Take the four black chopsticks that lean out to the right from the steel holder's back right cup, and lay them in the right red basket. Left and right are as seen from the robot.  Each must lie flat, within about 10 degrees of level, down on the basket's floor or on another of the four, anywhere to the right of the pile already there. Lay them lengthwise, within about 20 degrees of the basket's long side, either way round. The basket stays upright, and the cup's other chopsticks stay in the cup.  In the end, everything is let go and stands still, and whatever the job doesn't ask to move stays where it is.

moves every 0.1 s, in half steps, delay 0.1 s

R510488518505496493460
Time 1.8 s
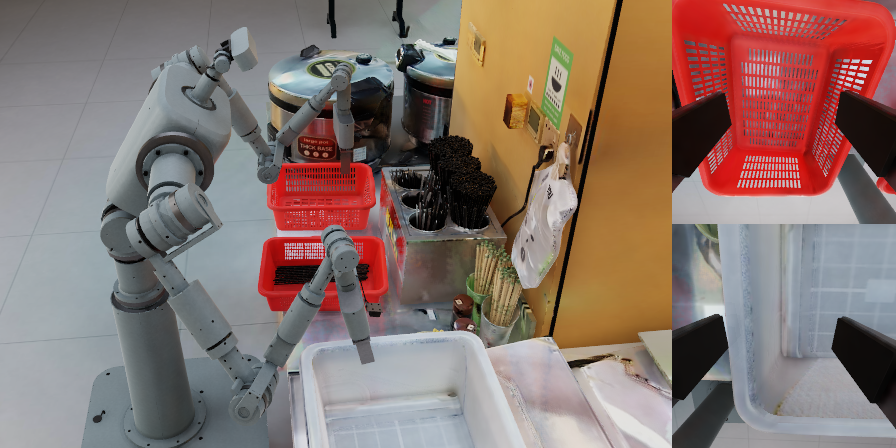C534 R520778542521598505512503401088e465774513 L509780748500600499514499401087e453768744

R519478535510494487460 L505496497
R527466554515490480460 L505496497
R535454570518488474465 L502496498
R536452574520488473478
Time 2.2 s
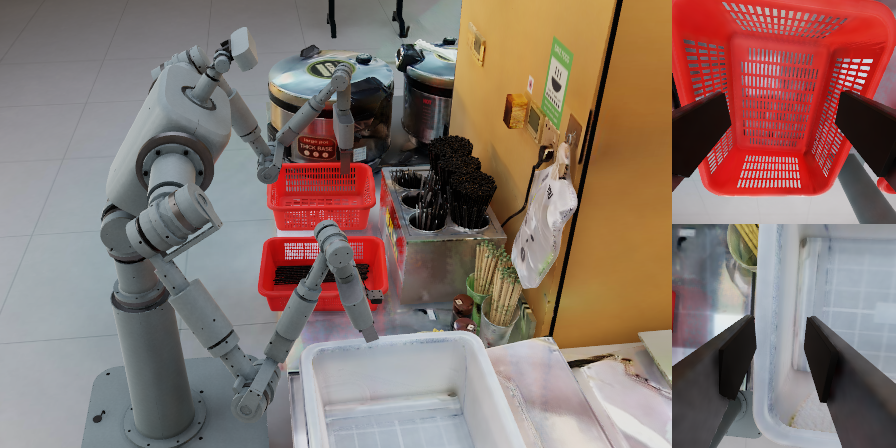C534 R524772551532594514519508402032e466775516 L509780748500600499514499401087e453768744

R534452571520486473493
R534452573520486473500
R536452574520486473500
R534452573520486473500
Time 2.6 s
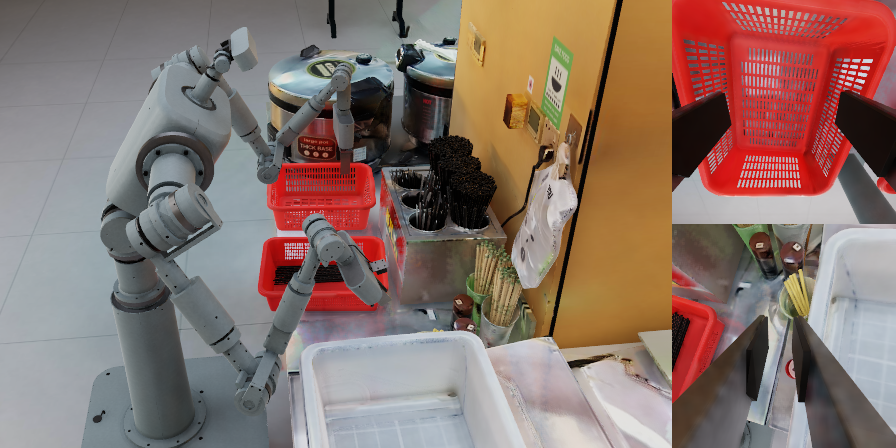C534 R533761567549581531532517407019e465777523 L509780748500600499514499401087e453768744

R532454571520488474500
R534454573520486474500
R534454573520486474500
R532454573520486474500
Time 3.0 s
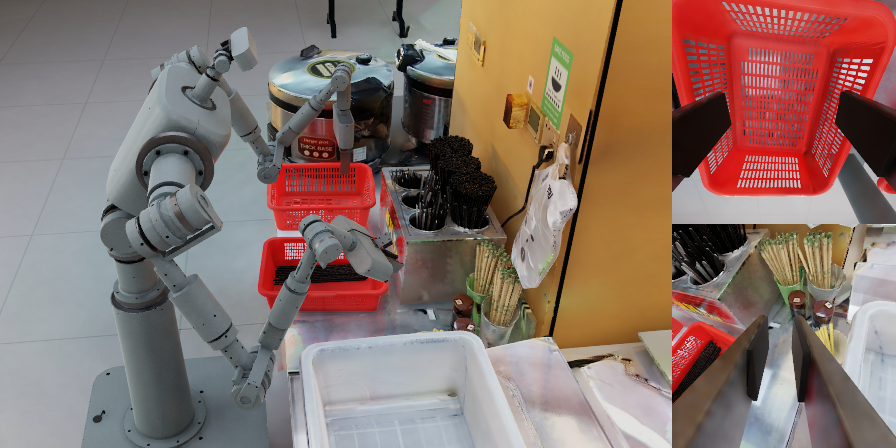C534 R541749583561563548546521414019e461779530 L509780748500600499514499401087e453768744

R532456571520486474500
R526466558517490480500
R520476545512492486500
R511488522507496493500
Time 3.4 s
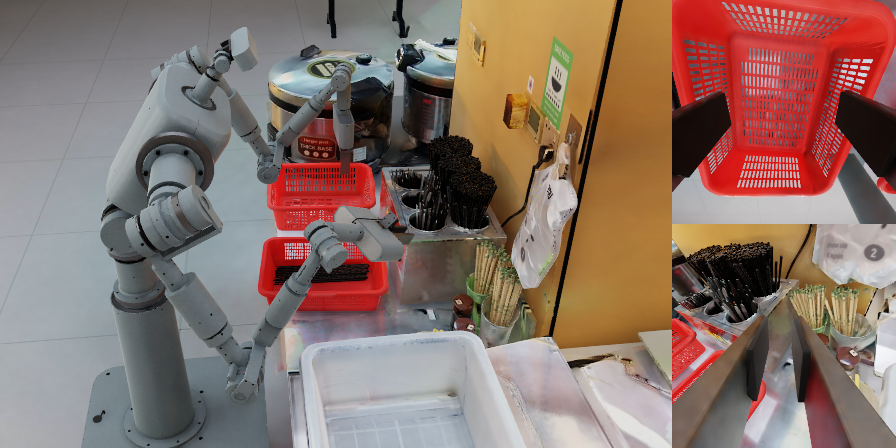C534 R547739597566544561558522422019e457781535 L509780748500600499514499401087e453768744

R502502502
R502504498
R502504498
hold
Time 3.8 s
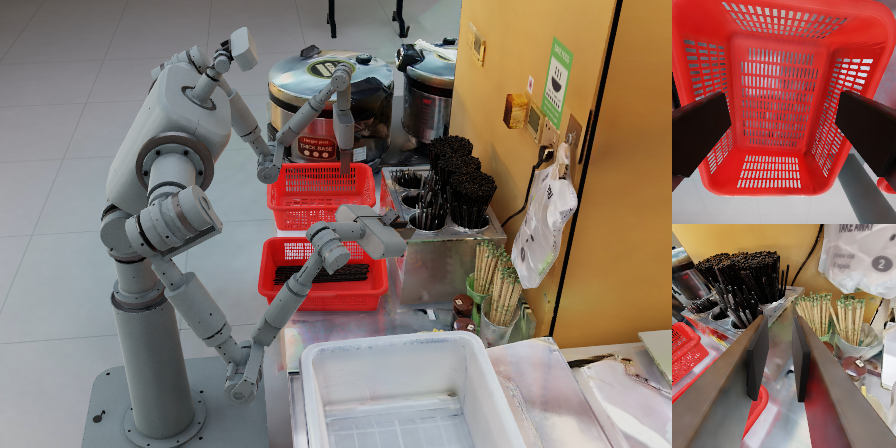C534 R547738599566542563560522423019e456782536 L509780748500600499514499401087e453768744

hold
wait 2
R506500503e500500502
R519500511504502499500e497500510
R534500519508504497500e492504517
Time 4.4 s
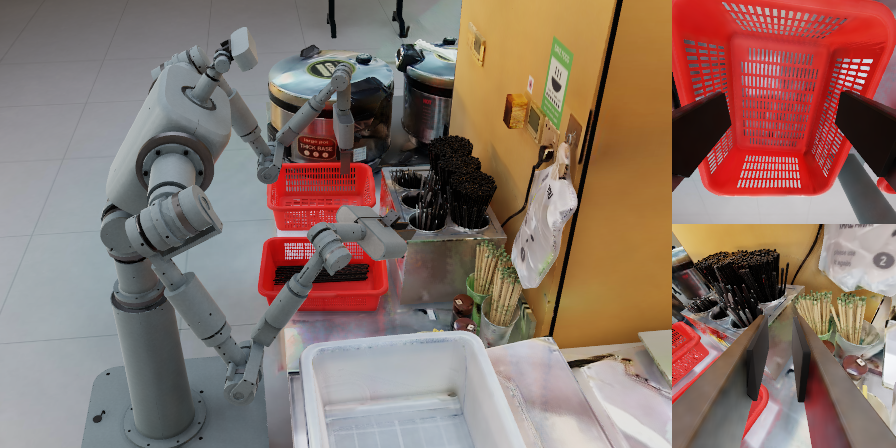C534 R548739599566541563559523423019e455782537 L509780748500600499514499401087e453768744

R546504529511506495500e488504527
R559508537513508494500e485504534
R564516545513510494500e482504542
R568522550513512494500e481502546
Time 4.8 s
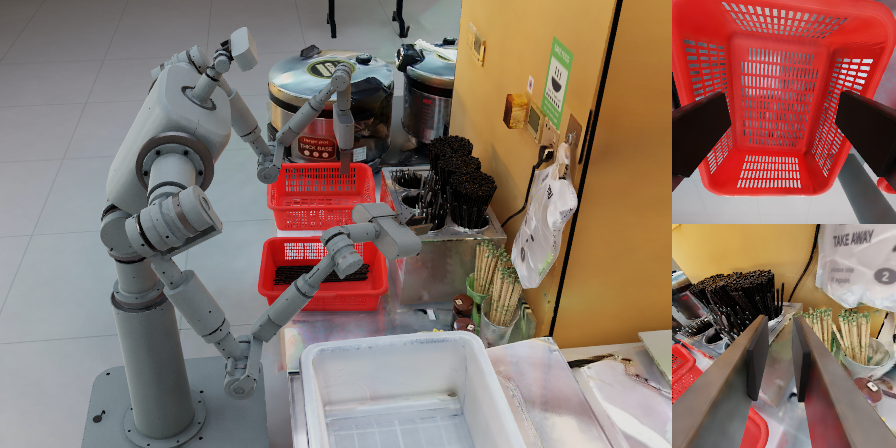C534 R560739606571532562556527422019e453782543 L509780748500600499514499401087e453768744

R565528556511512493500e479500548
R564534562509512491500e476500553
R557538567509512491500e474498553
R547542569508512489500e472496553
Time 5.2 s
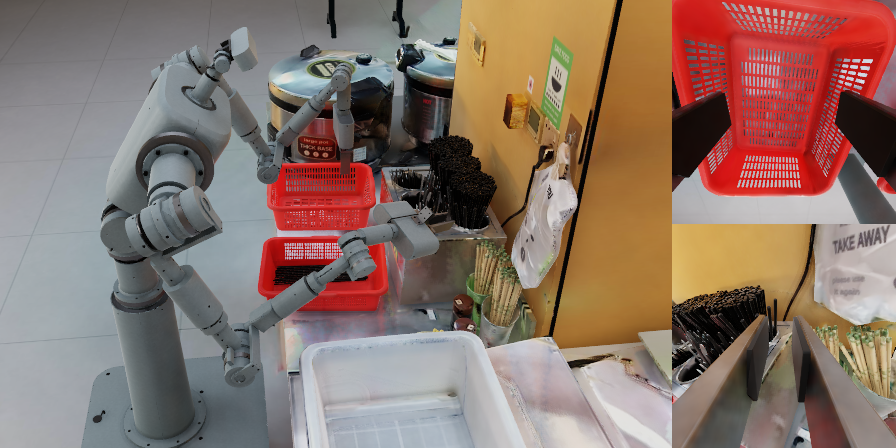C534 R575744617579522557550530419019e448783553 L509780748500600499514499401087e453768744

R534540571504510488500e473496551
R524540574501510490500e475494549
R514532573502508488500e475492547
R504528569500506488500e476492541
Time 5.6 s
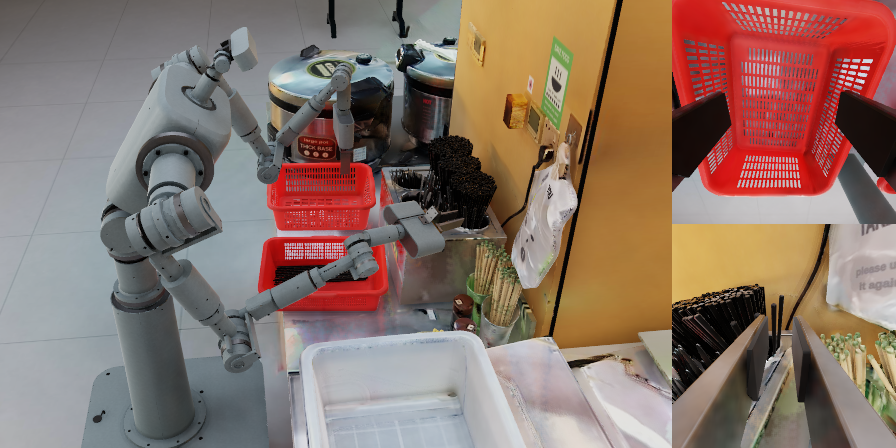C534 R583751632585512550546528416019e443782563 L509780748500600499514499401087e453768744

R499524563499506490500e479492535
R494516554499504490500e484494528
R492512539499502494500e487496520
R495508523e492496511
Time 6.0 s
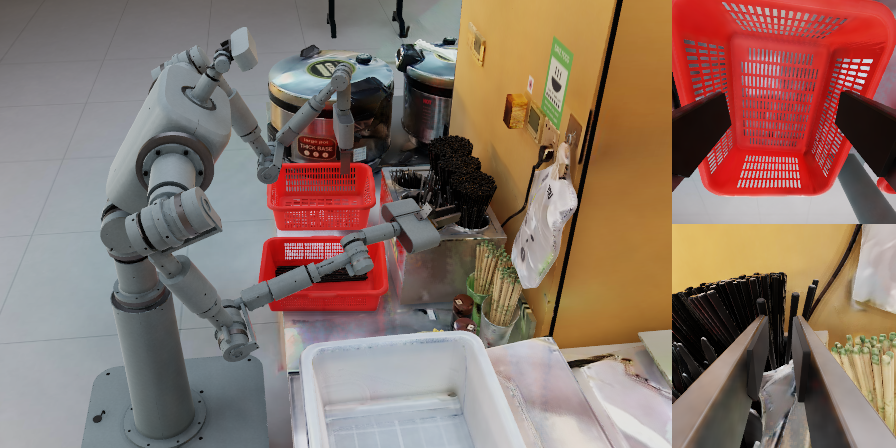C534 R583756643588506547544524414019e439780570 L509780748500600499514499401087e453768744

R497502510e497498504
hold
hold
hold
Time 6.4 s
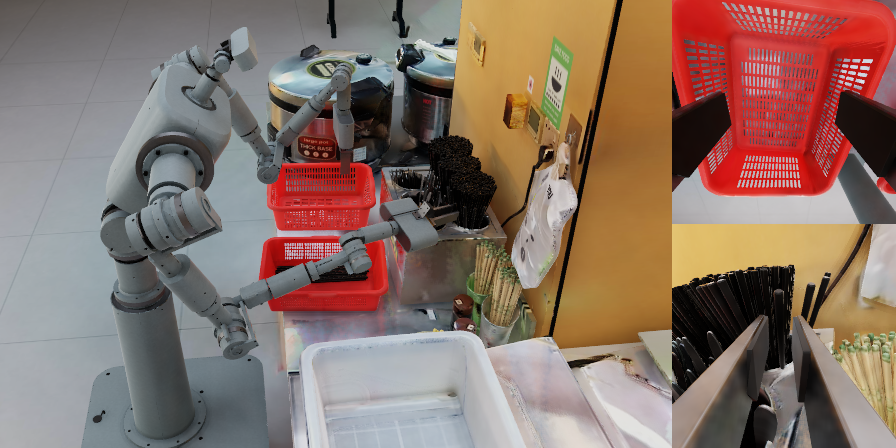C534 R582756645588506547544523413019e438780571 L509780748500600499514499401087e453768744

hold
R504502501500500498500
R506504503499500496500
R503506505
R504504503
R504504503498498500500e517504482
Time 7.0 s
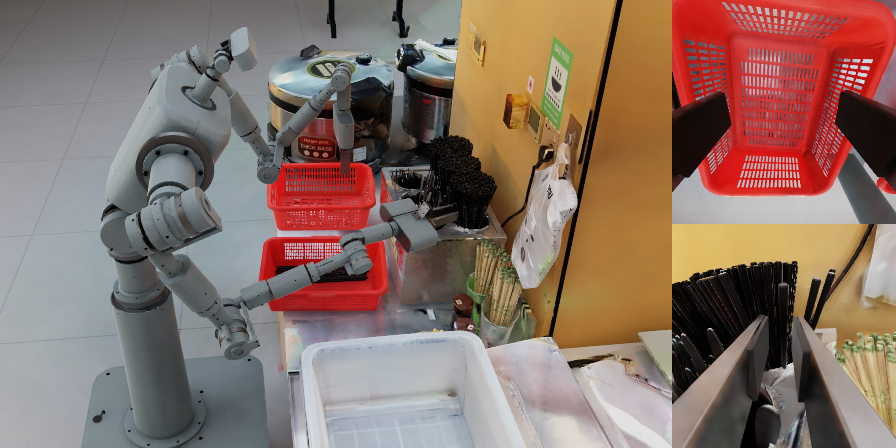C534 R583757646588504547545522413019e439780570 L509780748500600499514499401087e453768744

R504502503e517504480
R504500501
R504500503
R504500503
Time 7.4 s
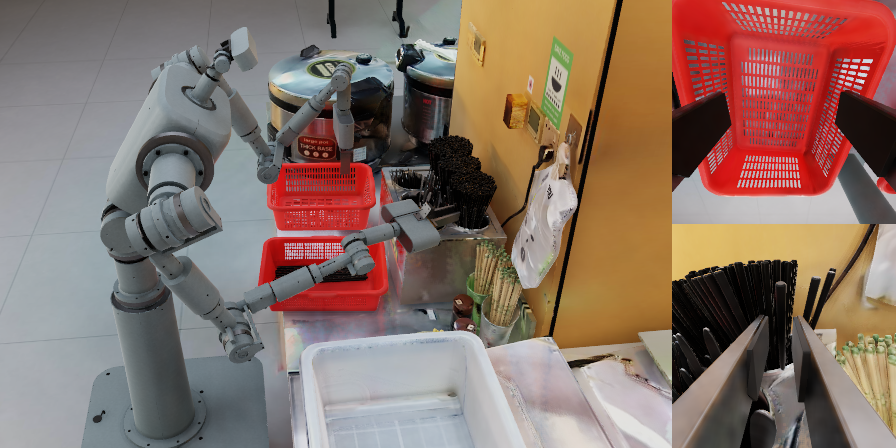C534 R584758646588504547546522414019e441781568 L509780748500600499514499401087e453768744

R506500503
R506500503
R504500503
R504500503
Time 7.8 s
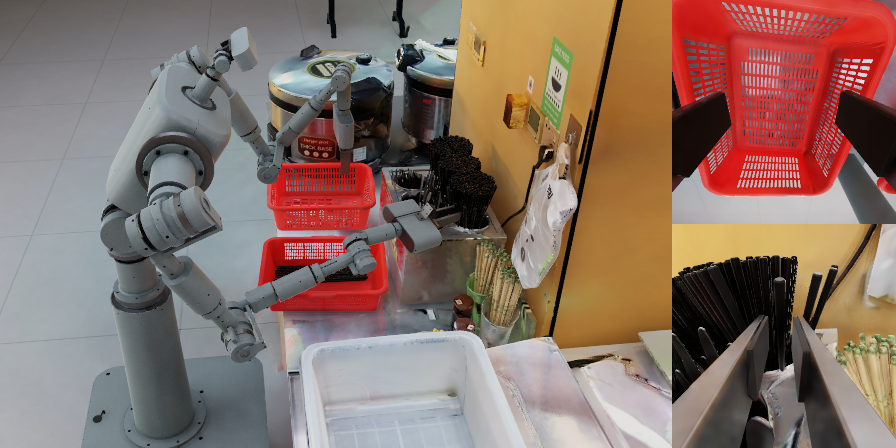C534 R585758647588505548546521414019e442780568 L509780748500600499514499401087e453768744

R504500503
R504500503e512502490
Re510502487
R502498502500500498482
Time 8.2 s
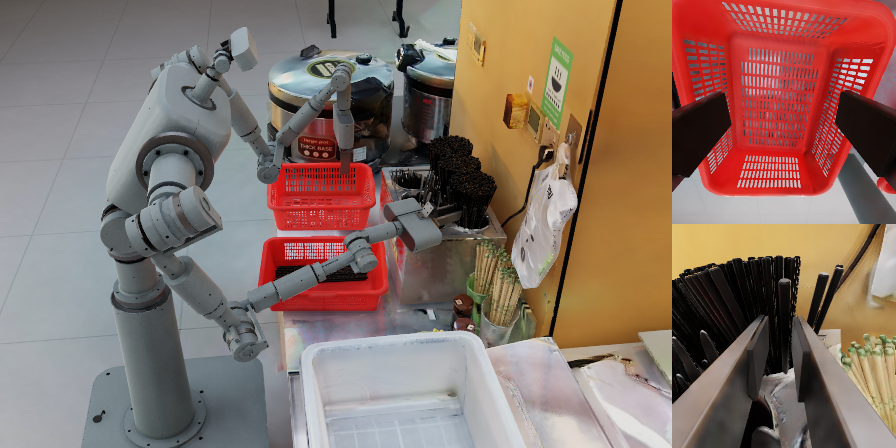C534 R585758648588504548546522414019e444780568 L509780748500600499514499401087e453768744

R502500500500500498482
R500502500502500502495
hold
hold
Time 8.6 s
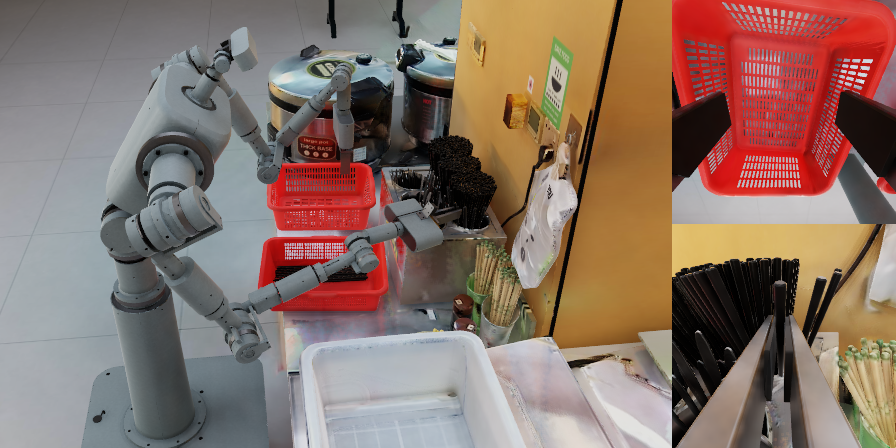C534 R586758648588504547546520413005e444780567 L509780748500600499514499401087e453768744

hold
hold
R497478494
R493458489
R487432480498498500496
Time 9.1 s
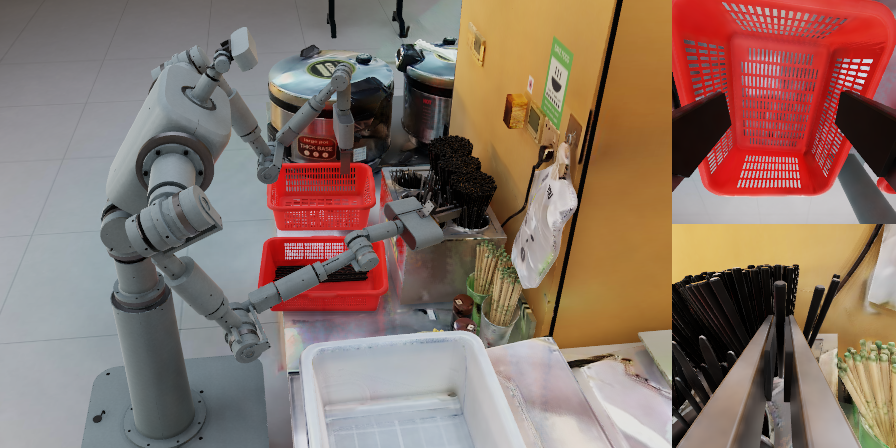C534 R585755647588504548546521413005e445780567 L509780748500600499514499401087e453768744

R482412471498496498496
R482402467499496496496e527500482
R484404469499494496496
R484404469497494495496
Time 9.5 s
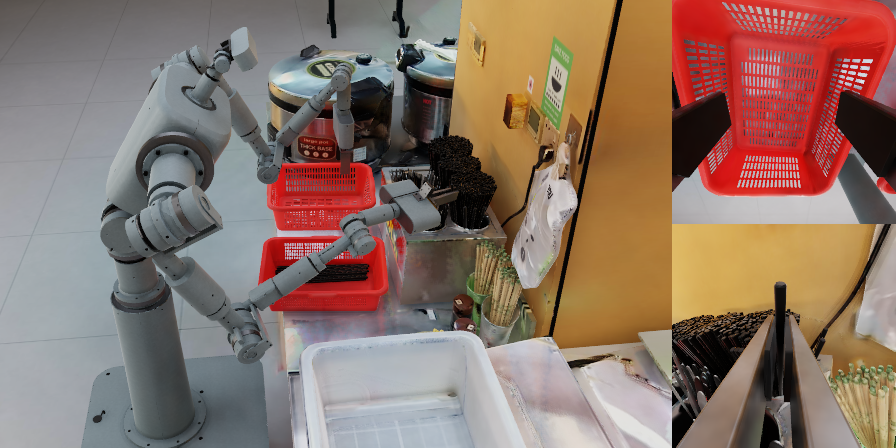C534 R581738642586505551549522415005e448780566 L509780748500600499514499401087e453768744

R482402469497494495496
R475408460500494500496
R468416453503494505496
R459426446505494505496
